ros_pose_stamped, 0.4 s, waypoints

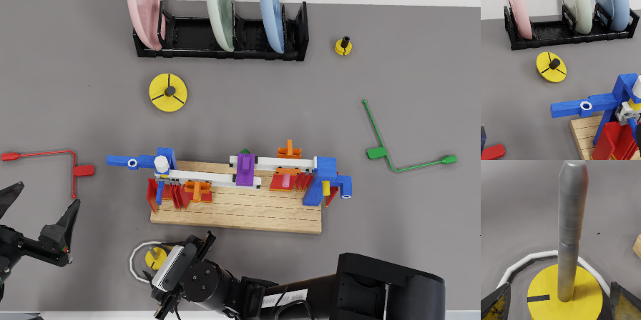R 165 124 35, 44 75 -50, 86 -51 -1, 57. L 198 251 274, 86 -32 -39, -31 -95 10, 85. Camera -5 9 853, 42 -4 -91, 0 -100 4
right_pose: {position: {x: 0.1655, y: 0.1242, z: 0.0353}, orientation: {x: -0.752, y: -0.428, z: -0.434, w: 0.251}}
right_gripper: {position: 0.0567}
left_pose: {position: {x: 0.1982, y: 0.2510, z: 0.2741}, orientation: {x: 0.826, y: -0.104, z: 0.538, w: 0.129}}
left_gripper: {position: 0.0853}

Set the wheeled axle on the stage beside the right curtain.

right_pose: {position: {x: 0.1658, y: 0.1258, z: 0.0356}, orientation: {x: -0.753, y: -0.427, z: -0.432, w: 0.251}}
right_gripper: {position: 0.0163}
left_pose: {position: {x: 0.1982, y: 0.2513, z: 0.2740}, orientation: {x: 0.827, y: -0.103, z: 0.538, w: 0.128}}
left_gripper: {position: 0.0858}
